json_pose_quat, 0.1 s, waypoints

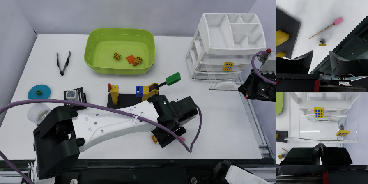R 310 -412 176, 74 5 -67, 4 -100 -3, 0. L 165 -89 77, 13 -21 -97, -87 -50 -1, 64. Camera -3 6 704, 49 -3 -87, -1 -100 3
{"right": {"position": [0.310, -0.412, 0.176], "rotation": [0.023, -0.913, -0.012, -0.407], "gripper": 0.000}, "left": {"position": [0.165, -0.089, 0.077], "rotation": [0.059, 0.858, -0.497, 0.111], "gripper": 0.064}}

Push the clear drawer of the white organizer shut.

{"right": {"position": [0.362, -0.416, 0.182], "rotation": [0.009, -0.874, -0.006, -0.487]}, "left": {"rotation": [0.065, 0.857, -0.498, 0.112]}}
